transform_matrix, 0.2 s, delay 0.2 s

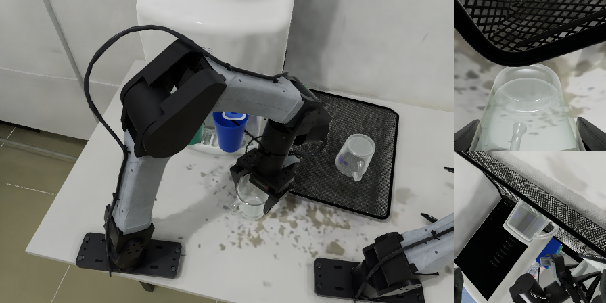R 165 -366 92, 62 69 -38, -73 32 -60, 98. L 137 -3 48, -30 19 -94, -56 -83 1, 69. Camera -223 15 719, 57 6 -82, 11 -99 0
right matrix: 0.297 -0.729 0.616 0.165 -0.647 0.321 0.692 -0.366 -0.703 -0.604 -0.377 0.092; gripper: 0.098
left matrix: 0.774 -0.559 -0.296 0.137 -0.527 -0.829 0.189 -0.003 -0.351 0.010 -0.936 0.048; gripper: 0.069

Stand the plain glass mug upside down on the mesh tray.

right matrix: 0.296 -0.729 0.617 0.165 -0.647 0.322 0.691 -0.366 -0.702 -0.604 -0.377 0.092
left matrix: 0.772 -0.559 -0.303 0.134 -0.520 -0.829 0.206 0.000 -0.366 -0.001 -0.931 0.049; gripper: 0.060
